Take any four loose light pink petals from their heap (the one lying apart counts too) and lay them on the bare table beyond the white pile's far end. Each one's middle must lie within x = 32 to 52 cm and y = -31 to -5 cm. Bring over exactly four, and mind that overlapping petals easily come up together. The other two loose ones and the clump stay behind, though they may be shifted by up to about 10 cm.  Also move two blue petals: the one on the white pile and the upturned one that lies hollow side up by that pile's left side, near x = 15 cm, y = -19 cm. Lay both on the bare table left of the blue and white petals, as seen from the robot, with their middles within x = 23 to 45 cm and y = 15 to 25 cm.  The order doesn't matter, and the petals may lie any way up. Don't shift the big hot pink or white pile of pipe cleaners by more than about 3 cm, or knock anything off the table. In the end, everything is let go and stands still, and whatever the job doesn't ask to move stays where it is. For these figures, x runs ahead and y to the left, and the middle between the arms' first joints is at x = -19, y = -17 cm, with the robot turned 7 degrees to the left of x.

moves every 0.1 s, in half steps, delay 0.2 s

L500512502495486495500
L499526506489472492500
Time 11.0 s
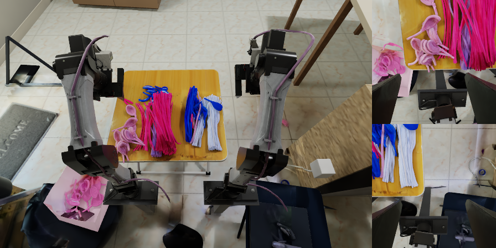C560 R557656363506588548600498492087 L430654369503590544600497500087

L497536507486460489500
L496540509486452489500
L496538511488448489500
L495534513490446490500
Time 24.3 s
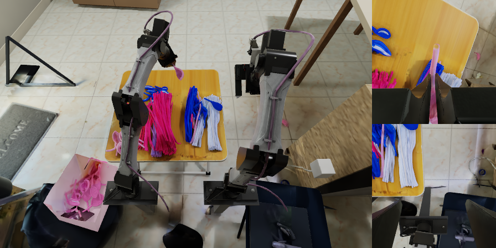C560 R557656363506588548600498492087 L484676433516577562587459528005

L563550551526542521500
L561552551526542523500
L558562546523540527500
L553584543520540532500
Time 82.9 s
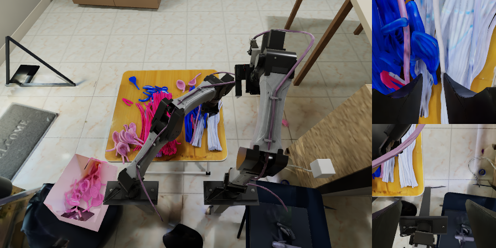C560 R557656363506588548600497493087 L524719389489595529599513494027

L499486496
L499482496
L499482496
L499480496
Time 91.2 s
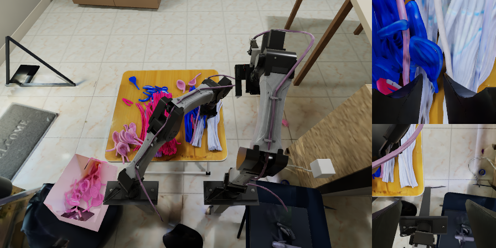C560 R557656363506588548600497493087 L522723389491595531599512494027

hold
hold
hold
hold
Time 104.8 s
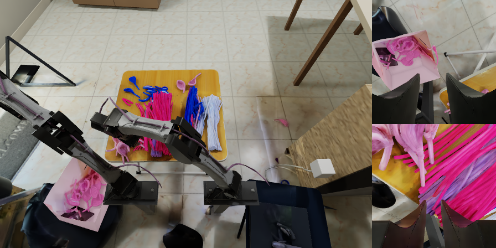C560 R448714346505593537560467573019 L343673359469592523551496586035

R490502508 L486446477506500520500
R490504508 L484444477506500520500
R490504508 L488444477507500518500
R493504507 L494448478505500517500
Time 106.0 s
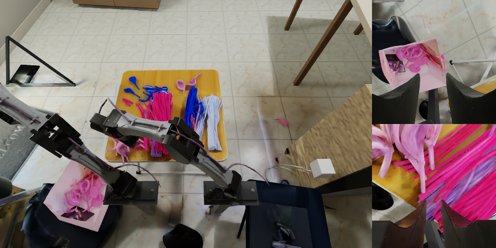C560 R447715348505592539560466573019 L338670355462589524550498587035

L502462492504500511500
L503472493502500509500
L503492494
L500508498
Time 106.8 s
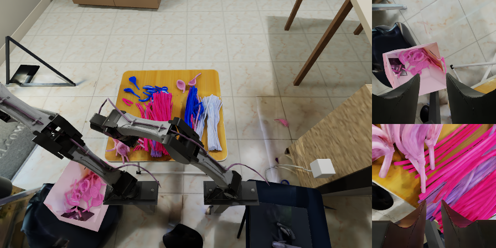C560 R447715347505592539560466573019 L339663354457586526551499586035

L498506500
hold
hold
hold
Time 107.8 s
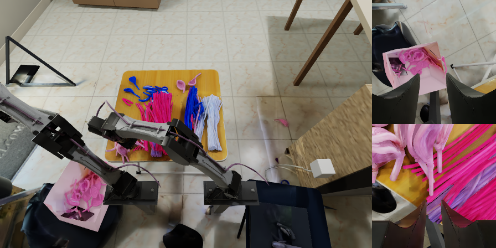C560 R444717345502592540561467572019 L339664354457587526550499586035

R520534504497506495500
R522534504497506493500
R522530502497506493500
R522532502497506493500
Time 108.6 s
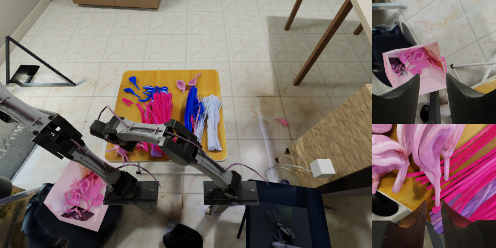C560 R443723346502592540562468572019 L339664354457587526550499586035

R526518505497506493500
R526516505497506493500
R526516505497506493500
R523514507497506493500
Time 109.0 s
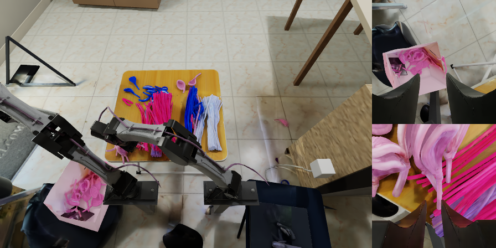C560 R443724346502592540561467572019 L339664354457587526550499586035

R519510506499504496500
R513506505
R508502502
R500496500
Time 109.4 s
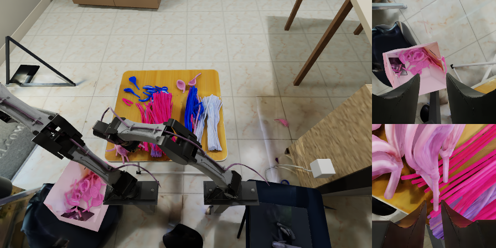C560 R446726346505592539561466571019 L339664354457587526550499586035

R498494502
R498494502
R498494502
R498494502
R498494502
R498494500
R498494500
R498494500
R498494500
R498494500
R498494500
R498494500
R498494500
R498496500
R498496500
R498496500
R498496500500500500495
R498496500500500500495
R498496500500500502494
R498496502500500502495
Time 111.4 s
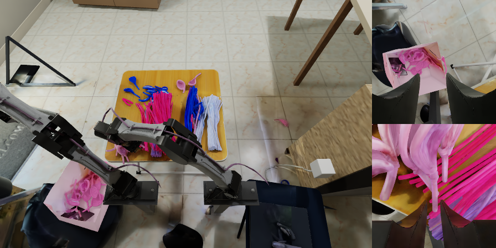C560 R447727346506592539562466571015 L338664354457587526550499586035

R498496500500500500495
R498496500500500500495
R498496502500500500495
R498496502500500502495
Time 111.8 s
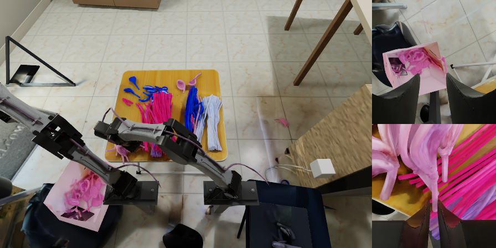C560 R447727346506592538562466571006 L338664354457587526550499586035

R498496502500500502495
hold
hold
hold
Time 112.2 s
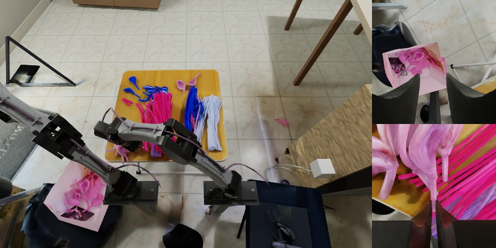C560 R447726346506592539562466571004 L338664354457587526550499586035

R503480505500500500507
R507464505
R508444510
R508434512
R506428511
R504426511
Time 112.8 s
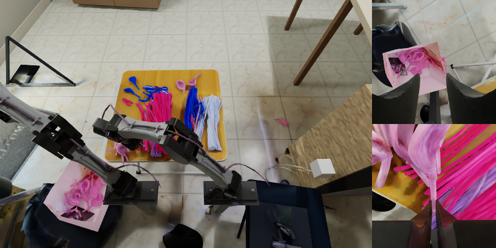C560 R448720347507592538562466570004 L338664354457587526550499586035

R502430509
R502434509
R501464506
R499494506
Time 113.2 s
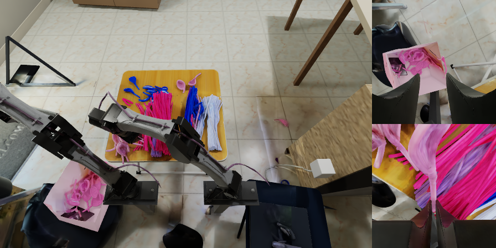C560 R449704348506592539564466569005 L338664354457587526550499586035

R502514500497496495500
R504516501497496493500
R504518501497496493500
R504516501497496493500
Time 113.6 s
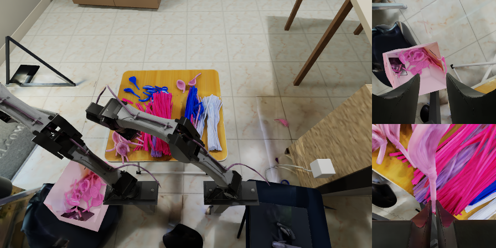C560 R449701349504592540564467569005 L338664354457587526550499586035

R504516501497498495507
R502516500497498495500
R502516498
R500516498
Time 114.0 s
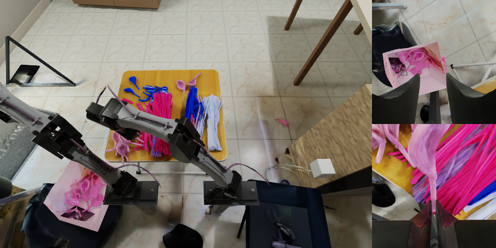C560 R449701349504592540563467570005 L338664354457587526550499586035

R501516496
R501516496
R501514496
R500510498
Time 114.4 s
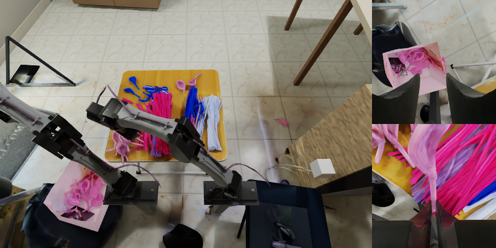C560 R449702349505592539563467570005 L338664354457587526550499586035

R500508498
R500506498
hold
hold
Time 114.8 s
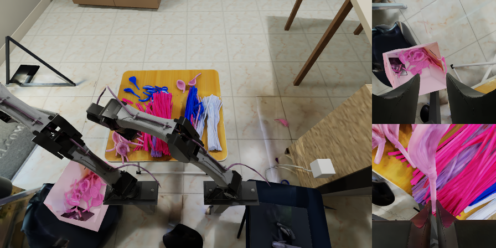C560 R449703349506592539562467571005 L338664354457587526550499586035

hold
hold
R519490516500504502500
R538482534499510504500
R556468550498514508500
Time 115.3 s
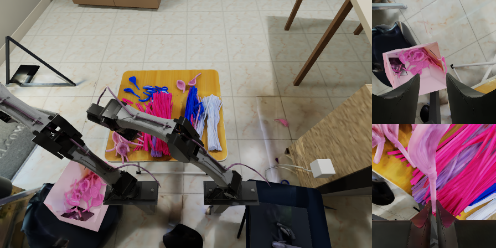C560 R449704349506592538562466571005 L338664354457587526550499586035

R560446559501516515500
R558434556504516519500
R557434554506514520500
R559446552505512515500
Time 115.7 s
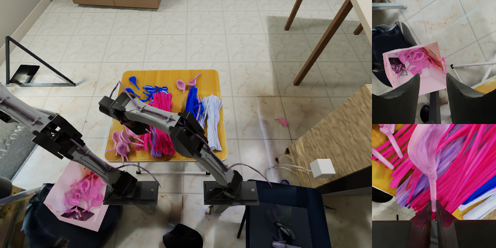C560 R459706357511593534568468566005 L338664354457587526550499586035

R561454551504512513500
R561460553502512513500
R559460552501512515500
R559460552503512515500
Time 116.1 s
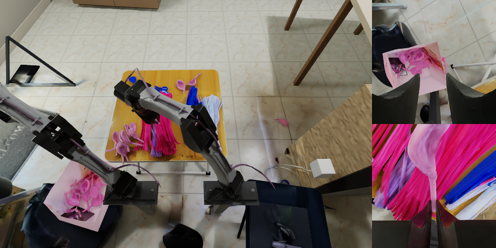C560 R469703366510594533575471559005 L338664354457587526550499586035

R559460550505512515500
R559460550505512515500
R559462550505512515500
R559462552503512515500
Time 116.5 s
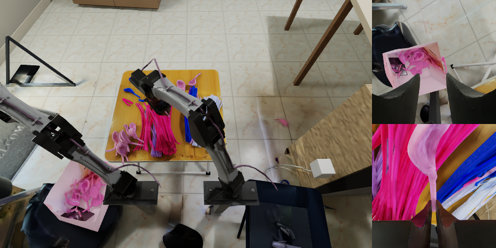C560 R481702376510595531582475551005 L338664354457587526550499586035

R559464550504512513500
R557462552506510513500
R554462555508510514500
R552460559508510514500
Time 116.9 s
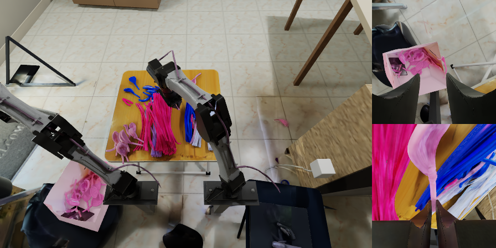C560 R491702384510595528587478544005 L338664354457587526550499586035

R549460564509512514500
R548466566508512514500
R551480561502512511500
R554488557500512510500
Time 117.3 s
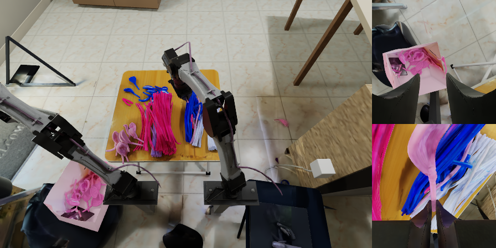C560 R502699395507595530592482535005 L338664354457587526550499586035

R554486559502512511500
R554486559502512511500
R551488561502512511500
R552498559504512511500
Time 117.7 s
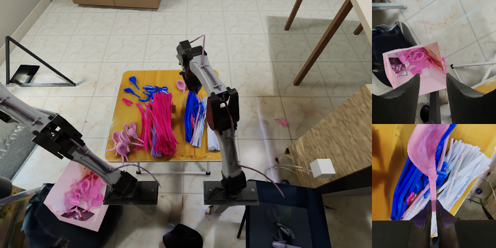C560 R512700403507596527595485528005 L338664354457587526550499586035

R550504559504512509500
R549512554506514509500
R549518554508514510500
R545526552510516512500
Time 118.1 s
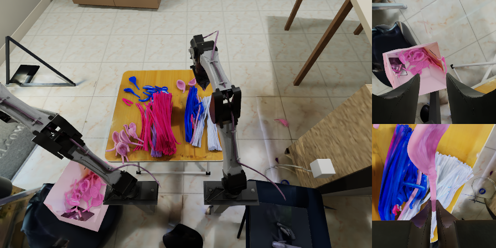C560 R523704413507597525598489518005 L338664354457587526550499586035

R541532551508516512500
R536542544504516509500
R529554538502516509500
R521552537502516509500
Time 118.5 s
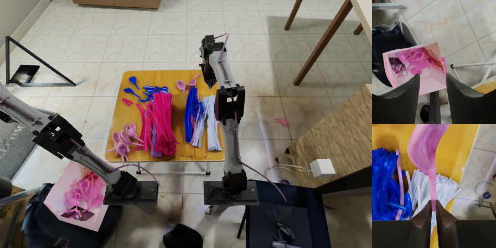C560 R531712420505596526599492509005 L338664354457587526550499586035

R515544527500514508500
R510534520500510508500
R502524523505508507500
R498512520505506505500
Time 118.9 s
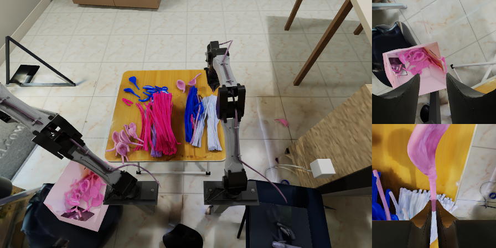C560 R535723423505597523600494504005 L338664354457587526550499586035

R497514514503506505500
R498520512501506504500
R500516512501506504500
R500514508499506504500
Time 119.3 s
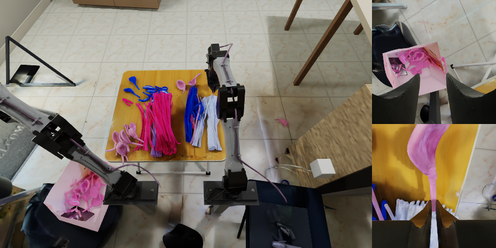C560 R535727425505597524600495503005 L338664354457587526550499586035

R500510510501504504500
R499506514504504503500
R497498516506504503500
R497496516506504503500
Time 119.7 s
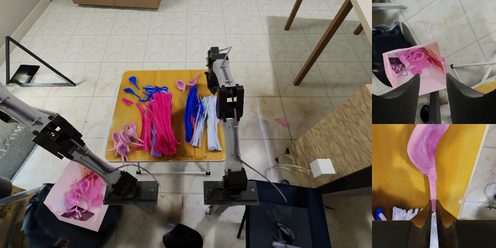C560 R536731424505598521600495502005 L338664354457587526550499586035

R497494516506504503500
R497492516506504503500
R497492516506504503500
R497492514506504503500
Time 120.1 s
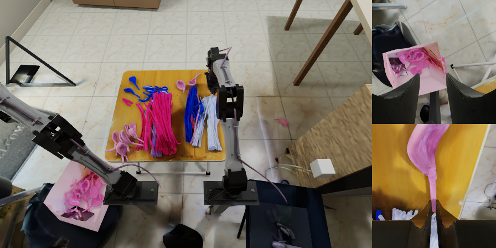C560 R536731424505598521600495502005 L338664354457587526550499586035

R498492512506504503500
R498492510506504503500
R498492510
R499494506
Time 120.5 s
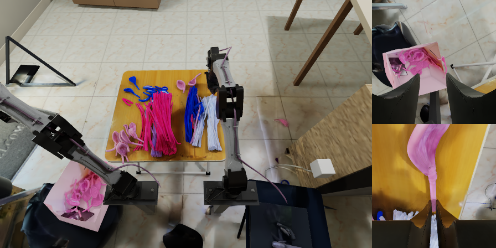C560 R535731425504597522600495501005 L338664354457587526550499586035

R501494504
R502494502
R502494500
R500494500
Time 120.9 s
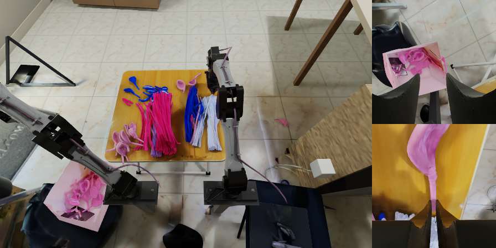C560 R535731426503597523600496500005 L338664354457587526550499586035

R500496498
R500494498
R500496498
R500496498
R500496498
R500496498
R500496498
R500496498
R500496498
R500496498
R500496498
R500496498
R500494500
R500494500
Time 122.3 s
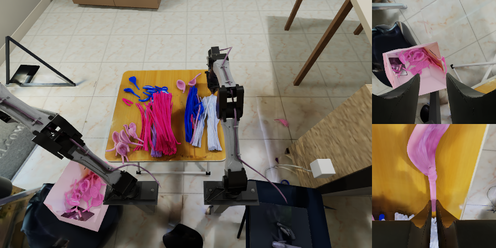C560 R535731426504597523600496500005 L338664354457587526550499586035

R500494500
R500494500500500500514
R500494500500500500514
R500496502500500500509
R499494504
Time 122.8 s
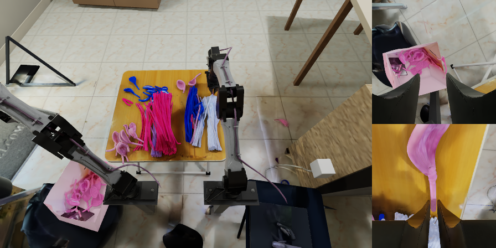C560 R535731426504597523600496500014 L338664354457587526550499586035

R499494506
R499494506
R500474502504498501500
R499454494
